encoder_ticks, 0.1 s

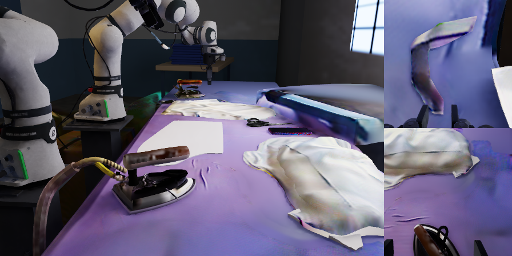R joints -2 -63 -9 -162 -7 128 -7, 352 -366 396, 48 -2 -87, 2 -100 3, 89. L joints 32 51 33 -78 -31 121 68, 414 914 89, 2 0 -100, 5 -100 0, 30. Camera 491 -1085 390, -9 96 -28, 100 9 0
2023,1327,1947,202,1970,3500,1968,89,2417,2634,2420,1161,1699,3429,2817,30

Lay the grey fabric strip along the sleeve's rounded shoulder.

2023,1327,1947,202,1970,3500,1968,89,2441,2674,2411,1222,1701,3410,2808,30
